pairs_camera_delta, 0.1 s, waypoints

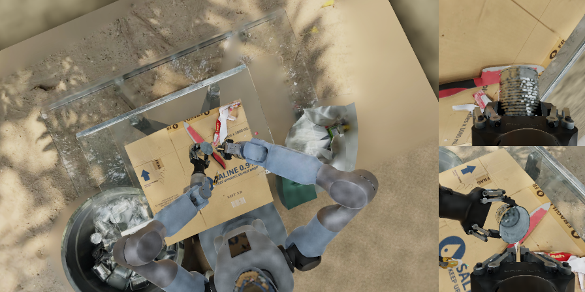R -10 13 1205, -50 -2 87, 13 -99 5, 8. L -96 12 1273, -1 -70 71, -72 -48 -49, 70. Camera 1380, 0 -5 -100

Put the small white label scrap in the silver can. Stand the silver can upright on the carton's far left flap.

R: position x=-4 y=+1 z=-4 rotation rx=+0.1 ry=+0.2 rz=+0.8 grip=-8 | L: position x=+6 y=+0 z=+2 rotation rx=+0.3 ry=-2.7 rz=+4.2 grip=-20
